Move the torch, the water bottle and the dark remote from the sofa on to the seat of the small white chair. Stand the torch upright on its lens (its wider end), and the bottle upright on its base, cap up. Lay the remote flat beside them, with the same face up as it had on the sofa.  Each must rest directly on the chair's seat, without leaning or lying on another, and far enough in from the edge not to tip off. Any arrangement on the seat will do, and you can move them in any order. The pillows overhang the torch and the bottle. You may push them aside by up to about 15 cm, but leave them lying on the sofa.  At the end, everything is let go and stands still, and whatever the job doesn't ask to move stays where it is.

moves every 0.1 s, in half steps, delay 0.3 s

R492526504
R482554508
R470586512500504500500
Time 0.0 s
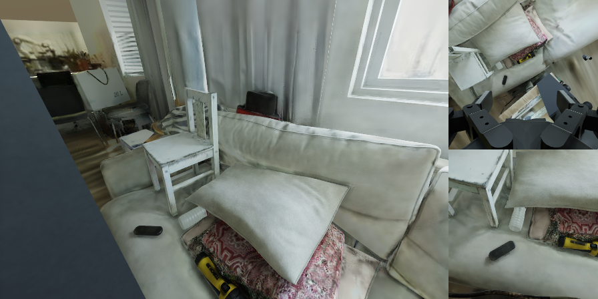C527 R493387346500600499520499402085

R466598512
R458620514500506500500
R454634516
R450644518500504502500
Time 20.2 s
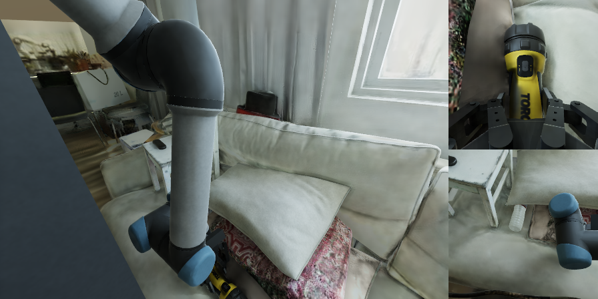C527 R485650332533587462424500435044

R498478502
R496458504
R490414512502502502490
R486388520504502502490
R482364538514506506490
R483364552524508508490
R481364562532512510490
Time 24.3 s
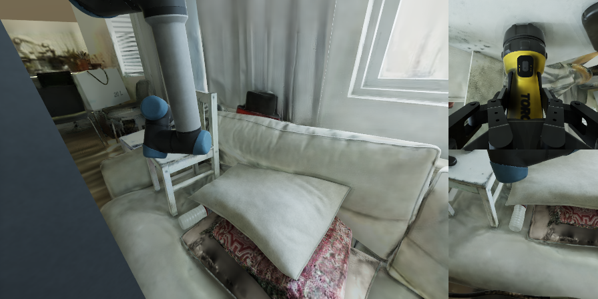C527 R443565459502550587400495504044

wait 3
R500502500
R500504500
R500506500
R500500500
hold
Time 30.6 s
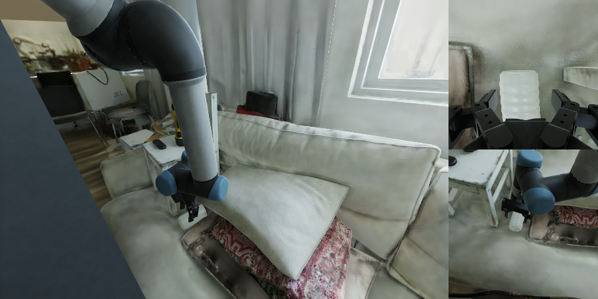C527 R446651401476597500442486580072

R492524502
R496512502500502500460
R498502500500502500460
R500496500500502500460
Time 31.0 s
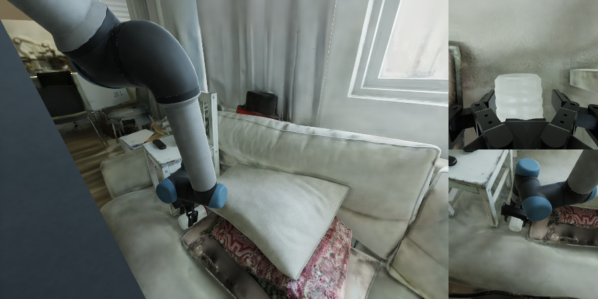C527 R445657401476597500442486580072

R502494504500500500460
R504494506500500500460
R504492506500500498460
R506494508
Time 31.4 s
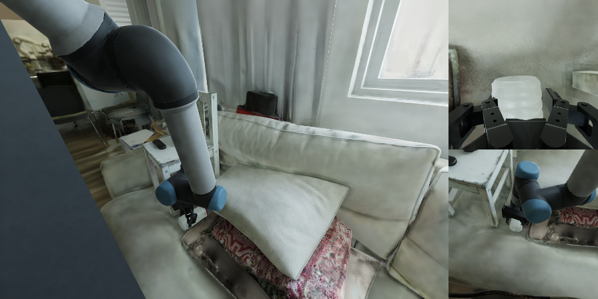C527 R444658400476597500442486580055

R506494510
R506494512
R504496508
R502496506
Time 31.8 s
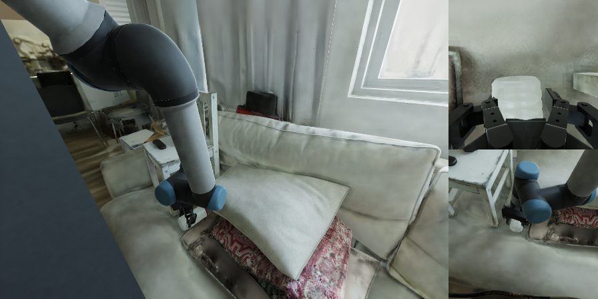C527 R445657400477597500442487580055

R502498504
hold
hold
hold
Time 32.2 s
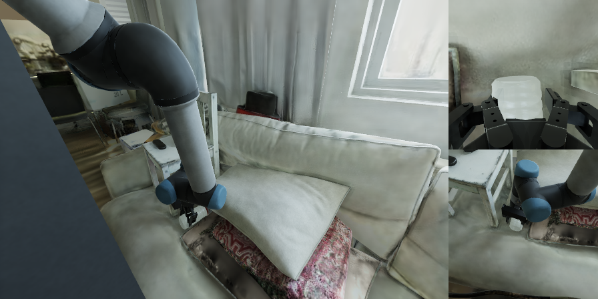C527 R445657400477597500442487580055

R502490494494494502490
R502482486490486504490
R502466470478470508490
R502456460470462508490
R502446450466458510490
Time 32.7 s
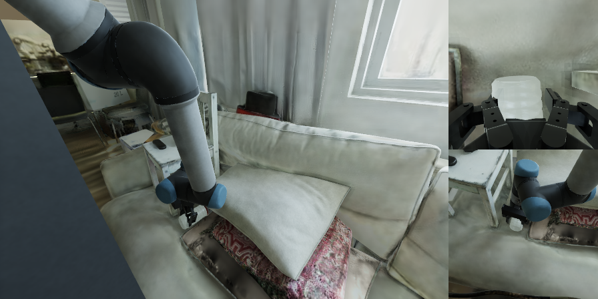C527 R445655399476597496439488579055

R501446448468460510490
R483444436474472512490
R467442424480484510490
R447448401492494506490
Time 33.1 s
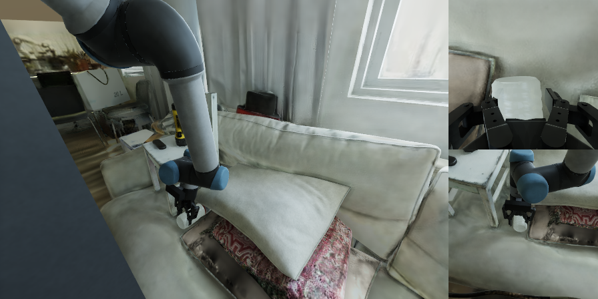C527 R445647391474592471422498563055

R443454389498494500490
R451446396516490490490
R463434406528486484490
R491416448544482476490
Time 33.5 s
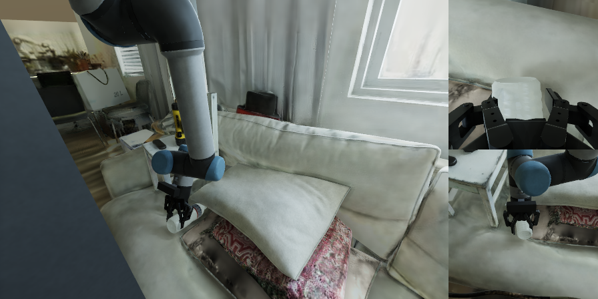C527 R437637374473589462418500557055

R512410478550480472490
R528404508556480471490
R528402512556478473490
R528400532556478477490
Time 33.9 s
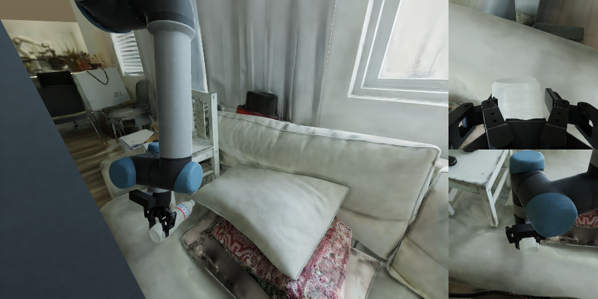C527 R435624363489598482413499549055

R528398544556476479490
R527398562556476485490
R525398570556474487490
R525398576556472487490
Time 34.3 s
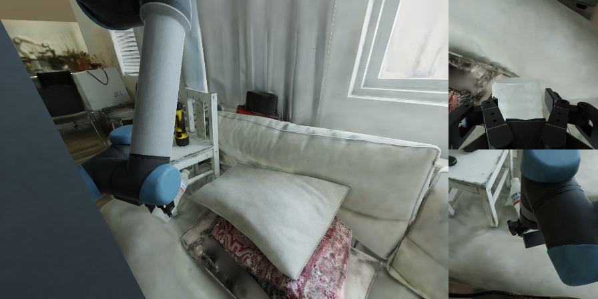C527 R440605369505598519407498536055

R525398576558472487490
R519404582558474489490
R513410586558476491490
R489434604560480493490
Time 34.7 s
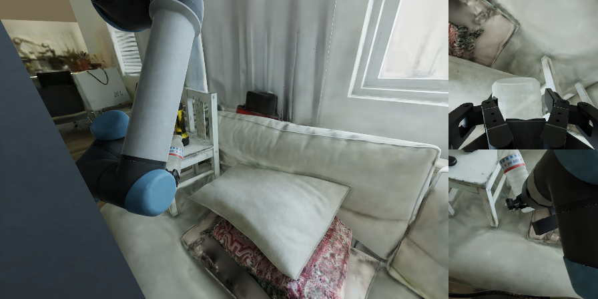C527 R445586384507584554402497518055

R471452618560484495490
R447480627558488501490
R437494627554490503490
R433510617550492504490
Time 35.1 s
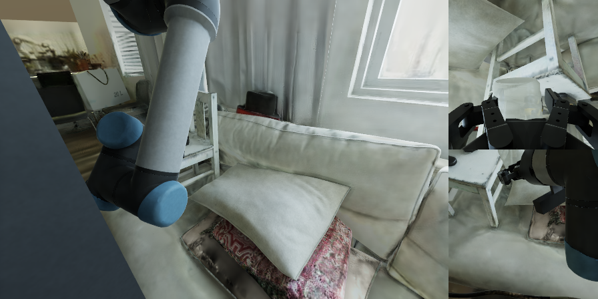C527 R445572403502556583400498504055

R437514609546494504490
R455536574530496504490
R470556544518496502490
R488560512506498502490
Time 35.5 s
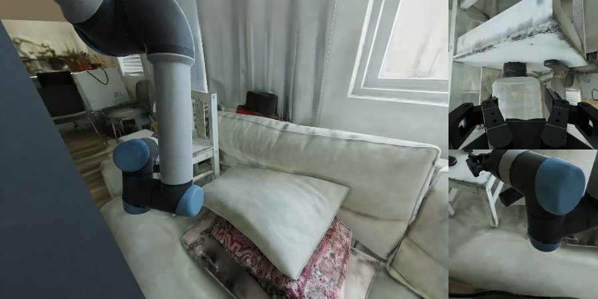C527 R435571427497526597400497498055

R492550500
R496530492
R496516494
R498506494
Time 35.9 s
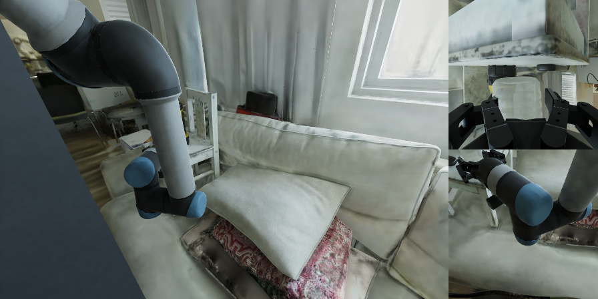C527 R431579433495517598400496496055

R498504496
R498504496
R498504498
R500502498
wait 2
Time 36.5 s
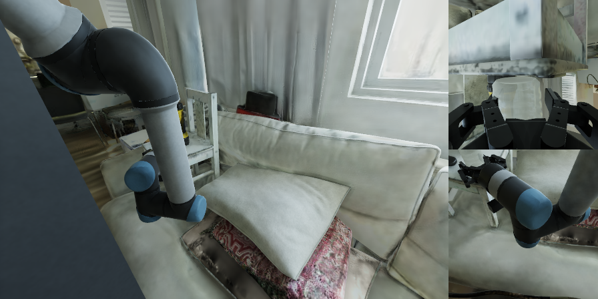C527 R431581432495518598400495496055

hold
hold
R500500502
R500502502
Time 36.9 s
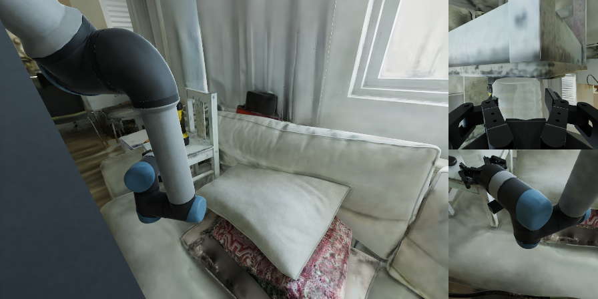C527 R431582432495518598400495496055

R500504500
R500506498
R500506498
R500506498
R500508498
R500508498
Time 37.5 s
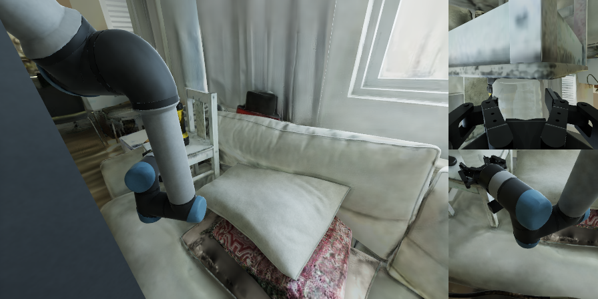C527 R431582432495518598400495496054

R500508498
R500506496
R500508496
R500508498
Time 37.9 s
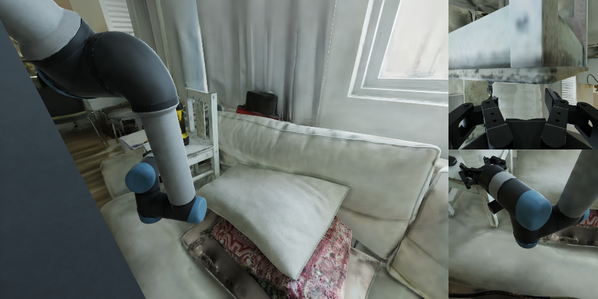C527 R431583433495518598400495496054

R500508498
R500508498
R500508496
R500500500
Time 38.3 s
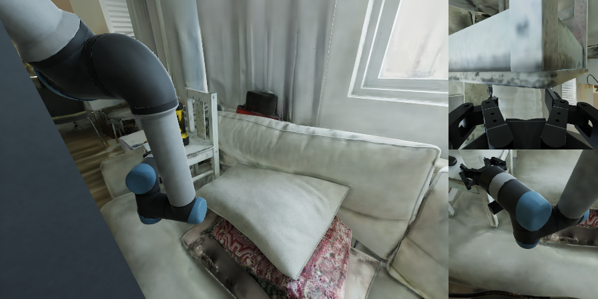C527 R431583433495518598400495496054

hold
hold
hold
hold
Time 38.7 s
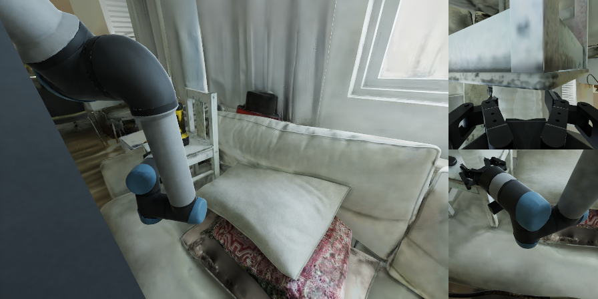C527 R431583433495518598400495496054

R500502500502500500522
R500502500502500500522
R500502500502500500522
R500500498500500500515
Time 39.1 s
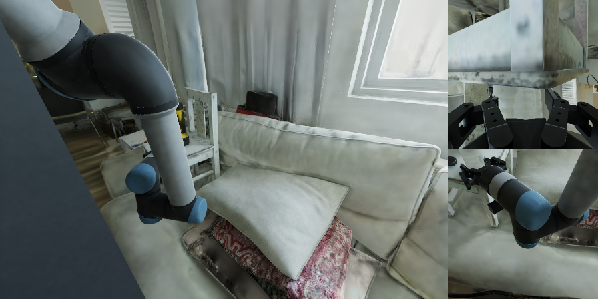C527 R431583433495518598400495496054

hold
hold
hold
hold
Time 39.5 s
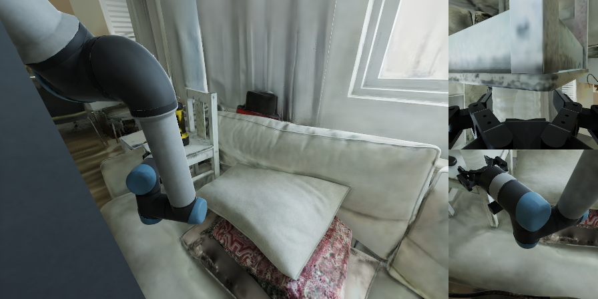C527 R431584432495517598400495496076

hold
hold
hold
hold
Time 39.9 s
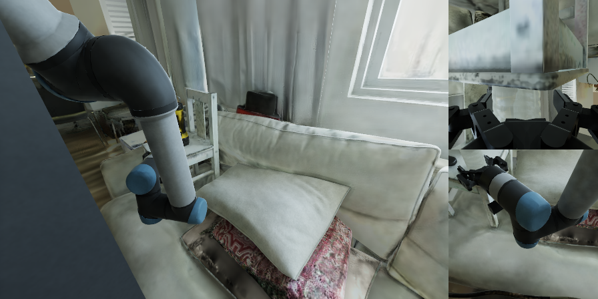C527 R431583433495517598400495496076

R500496486
R500488474
R502476450
R505466438
R505466436
R505468446
R504476464
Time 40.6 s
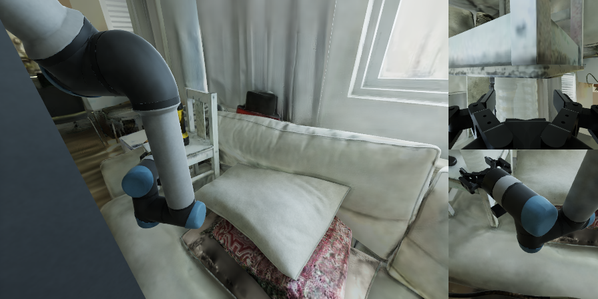C527 R431580424495517598400495496076

R504480474
R502488490
R502492498
R502496504
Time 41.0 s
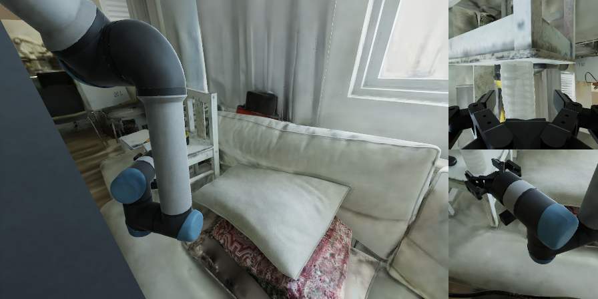C527 R432576416495517598400495496076

R502496506
R502498504
hold
hold
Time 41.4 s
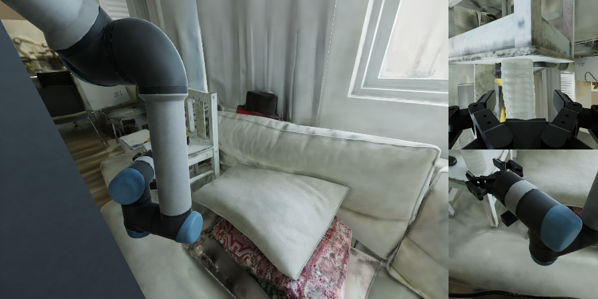C527 R432576415495517598400495496076

hold
hold
hold
hold
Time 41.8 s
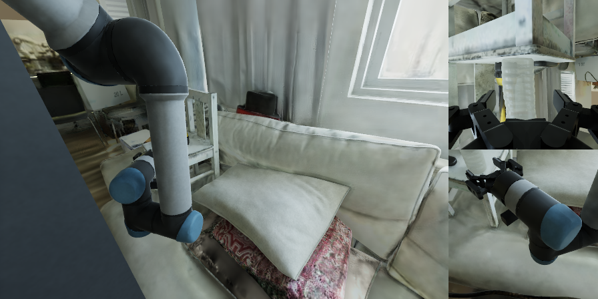C527 R432575415495517598400495496076

hold
hold
hold
hold
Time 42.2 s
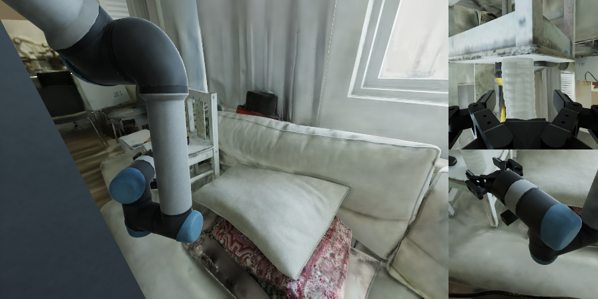C527 R432575416495517598400495496076

hold
hold
hold
hold
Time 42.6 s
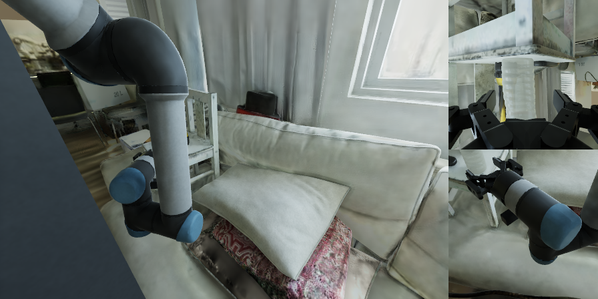C527 R432575416495517598400495496076

done
